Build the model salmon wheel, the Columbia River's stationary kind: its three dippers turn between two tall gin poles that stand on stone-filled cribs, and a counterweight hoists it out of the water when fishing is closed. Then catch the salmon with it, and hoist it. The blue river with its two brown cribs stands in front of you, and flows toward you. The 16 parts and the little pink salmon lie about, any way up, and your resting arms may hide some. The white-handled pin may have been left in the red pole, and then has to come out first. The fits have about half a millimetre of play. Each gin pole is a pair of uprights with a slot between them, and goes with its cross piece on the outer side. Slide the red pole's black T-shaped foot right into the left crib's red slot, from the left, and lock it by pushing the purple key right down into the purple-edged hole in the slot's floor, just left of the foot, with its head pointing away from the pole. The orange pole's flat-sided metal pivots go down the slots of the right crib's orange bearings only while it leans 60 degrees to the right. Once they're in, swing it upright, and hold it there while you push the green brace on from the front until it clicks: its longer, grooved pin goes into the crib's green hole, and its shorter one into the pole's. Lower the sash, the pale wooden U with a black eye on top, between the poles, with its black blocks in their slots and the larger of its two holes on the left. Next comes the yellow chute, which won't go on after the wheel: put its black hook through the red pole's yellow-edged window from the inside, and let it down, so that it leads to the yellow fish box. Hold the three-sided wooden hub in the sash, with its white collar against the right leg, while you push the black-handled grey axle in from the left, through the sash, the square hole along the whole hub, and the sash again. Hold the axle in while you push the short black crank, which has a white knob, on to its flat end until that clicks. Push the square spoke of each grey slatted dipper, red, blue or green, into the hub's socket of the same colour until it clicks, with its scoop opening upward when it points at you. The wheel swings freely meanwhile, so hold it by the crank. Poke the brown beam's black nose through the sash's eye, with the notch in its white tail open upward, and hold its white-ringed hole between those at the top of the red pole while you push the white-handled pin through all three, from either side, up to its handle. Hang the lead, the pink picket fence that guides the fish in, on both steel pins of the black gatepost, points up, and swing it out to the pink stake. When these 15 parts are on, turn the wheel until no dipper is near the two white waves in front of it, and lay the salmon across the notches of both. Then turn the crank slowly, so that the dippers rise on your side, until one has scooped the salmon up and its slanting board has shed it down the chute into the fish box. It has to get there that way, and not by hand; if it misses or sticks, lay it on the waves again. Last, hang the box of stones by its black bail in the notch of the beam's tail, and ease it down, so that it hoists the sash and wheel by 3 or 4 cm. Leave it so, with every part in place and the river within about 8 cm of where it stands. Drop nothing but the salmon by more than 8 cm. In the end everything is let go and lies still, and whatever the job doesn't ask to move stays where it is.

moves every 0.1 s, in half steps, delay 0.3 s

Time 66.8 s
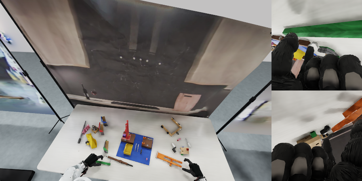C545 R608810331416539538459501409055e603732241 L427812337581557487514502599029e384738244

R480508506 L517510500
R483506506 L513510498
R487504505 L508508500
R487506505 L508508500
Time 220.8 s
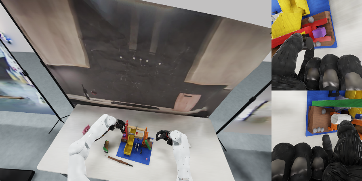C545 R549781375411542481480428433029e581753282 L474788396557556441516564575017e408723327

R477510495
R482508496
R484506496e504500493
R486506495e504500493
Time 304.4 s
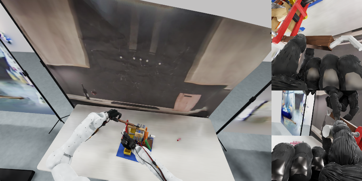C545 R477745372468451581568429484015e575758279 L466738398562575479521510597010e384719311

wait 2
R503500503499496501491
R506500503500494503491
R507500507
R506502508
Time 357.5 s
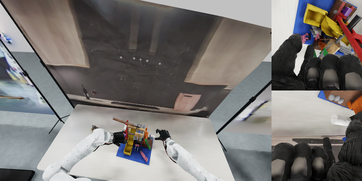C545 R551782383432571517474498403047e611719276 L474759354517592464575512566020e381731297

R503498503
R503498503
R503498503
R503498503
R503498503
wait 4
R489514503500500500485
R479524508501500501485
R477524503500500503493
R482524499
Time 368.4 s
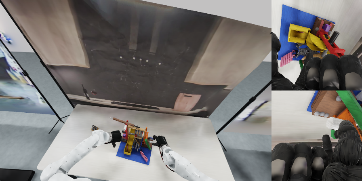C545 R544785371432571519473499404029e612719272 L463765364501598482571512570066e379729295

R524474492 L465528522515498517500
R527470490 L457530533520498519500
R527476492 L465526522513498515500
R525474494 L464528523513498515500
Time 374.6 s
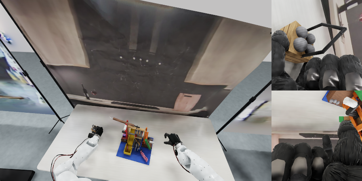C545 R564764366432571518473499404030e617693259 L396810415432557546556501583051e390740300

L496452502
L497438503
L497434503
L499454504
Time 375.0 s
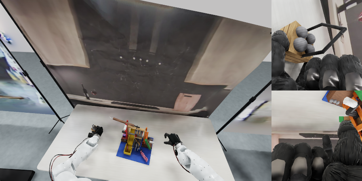C545 R564764366432571518473499404030e617693259 L396807415432558545557502582051e389738299

L497478506
L499492504
L500494503
L500494503
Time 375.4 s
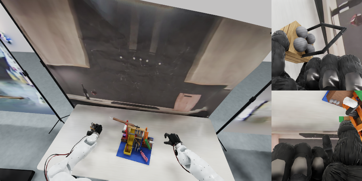C545 R564764366432571518473499404030e617693259 L396798415432558546557502582051e384735298

L500494503
L500494503
L500494503
L500494503
L499496501
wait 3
L518476495501514499490
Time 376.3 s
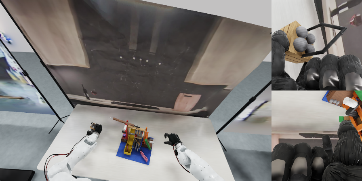C545 R564764366432571518473499404030e617693259 L396798415432557546557501582051e384734297

L537452491501530499490
L545442488503538500490
L544444486501538501490
L544442486500538500490
L544442486500538500490
L544440489503538500490
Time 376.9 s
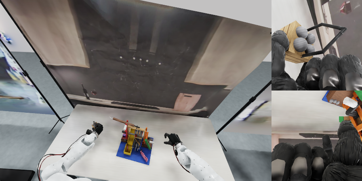C545 R564764366432571518473499404030e617693259 L404789413443558559572500569051e378728294

L544442489503538500490
L544442489501536499490
L544440489501536499490
L545438491503536500490
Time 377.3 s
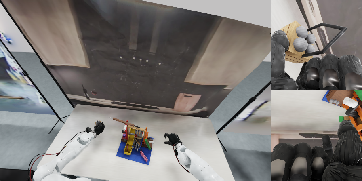C545 R564764366432571518473499404030e617693259 L413778411462558572588500547051e373721292

L542436493503536500490
L544436492501538499490
L542436493503536500490
L540436496503534500490
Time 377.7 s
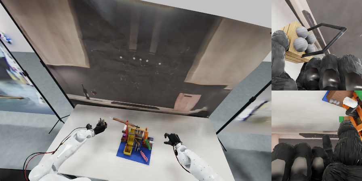C545 R564764366432571518473499404030e617693259 L423767408483558580598499521051e371716292

L544436495503536497490
L544436495503538497490
L542438496503536497490
L526460502503520497490
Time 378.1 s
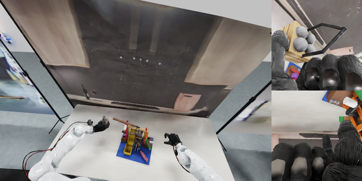C545 R564764366432571518473499404030e617693259 L433755405505558581600499494051e372714295

L509482505
hold
hold
hold
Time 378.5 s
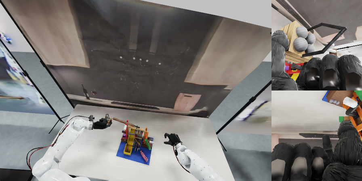C545 R564764366432571518473499404030e617693259 L439746404522557579597497475051e374713299

L521500495
L542500488
L552504480
L543508481
L531508485
L520516491
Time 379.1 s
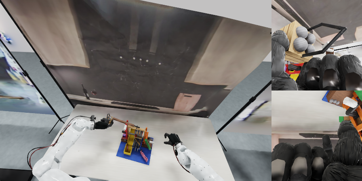C545 R564764366432571518473499404030e617693259 L442745404522556580597497476051e374713300

L510522496
L506524497
L501516499
L500516497
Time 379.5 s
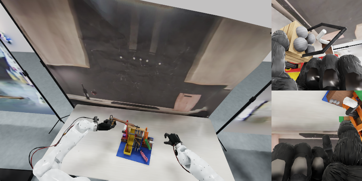C545 R564764366432571518473499404030e617693259 L449747401522557579597497475051e374714300

L500518497
L500522500
L500520500
L500512500
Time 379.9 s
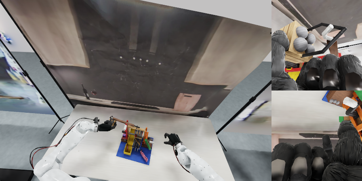C545 R564764366432571518473499404030e617693259 L449749401522557579597497475051e375715300

L500508497
L501504499
L501504499
L501504499
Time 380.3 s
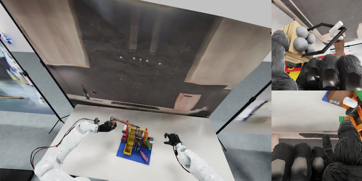C545 R564764366432571518473499404030e617693259 L449752401522557579597497475051e375716300

L501504499
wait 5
L499506499
L496512499
L497510500
L496510502
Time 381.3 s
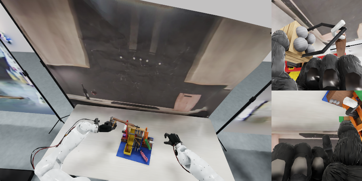C545 R564764366432571518473499404030e617693259 L449753401522557579597497475051e375716300

L496514502
L494514500
L494518500
L494518500
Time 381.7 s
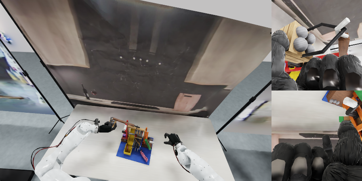C545 R564764366432571518473499404030e617693259 L449754401523556579597497475051e375716300

L494518500
L496518499
L497520500
L496520499
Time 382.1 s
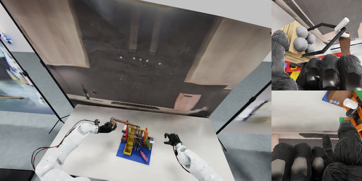C545 R564764366432571518473499404030e617693259 L449756401523556579597497475051e376717300

L496518499
L497518500
L497518500
L497520500
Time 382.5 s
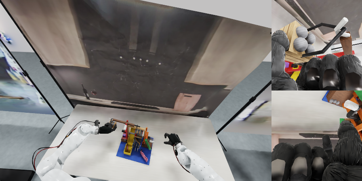C545 R564764366432571518473499404030e617693259 L449759401523556579597497475051e376718300

L497520500
L496516499
L496516499
L497516500
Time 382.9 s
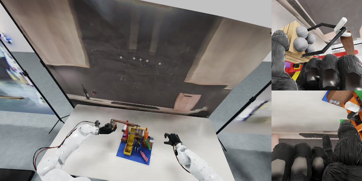C545 R564764366432571518473499404030e617693259 L449761401523556579597497475051e376719300

L499520499
L499518499
L496514499
L496508499
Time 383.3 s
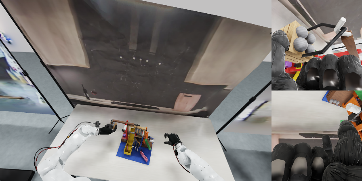C545 R564764366432571518473499404030e617693259 L449763401523556579597497475050e377720300

L497506500
L497506500
L497506500
L496506499
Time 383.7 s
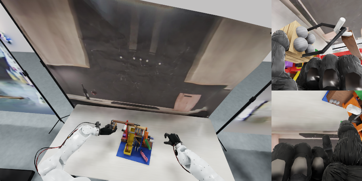C545 R564764366432571518473499404030e617693259 L449765401523556579597497475050e377720300

L496506499
L497504500
L497504500
L497504500
L497504500
L497504500
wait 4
L500502500
L500504500
L500506500
L501506499
L501506499
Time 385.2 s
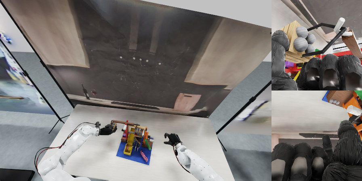C545 R564764366432571518473499404030e617693259 L449766401522557579597497475050e377720301

L503506500
L503506500
L501508499
L503508497
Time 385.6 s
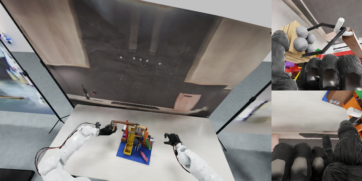C545 R564764366432571518473499404030e617693259 L449767401522557579597497475050e377721301

L500500500
hold
hold
hold
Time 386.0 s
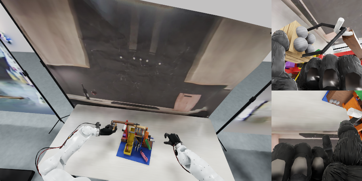C545 R564764366432571518473499404030e617693259 L449767401522556580597497475050e378721301

hold
L500500500500500500522
L500502500500500500522
L500502500500500500518
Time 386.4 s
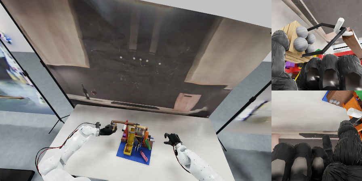C545 R564764366432571518473499404030e617693259 L449767401522557579597497475050e378721301

hold
hold
hold
hold
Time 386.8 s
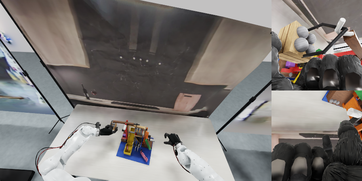C545 R564764366432571518473499404030e617693259 L449767401522557579597497475065e377721301

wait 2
L495486482
L491474463
L485466455
L486468454
L486468454
L486468454
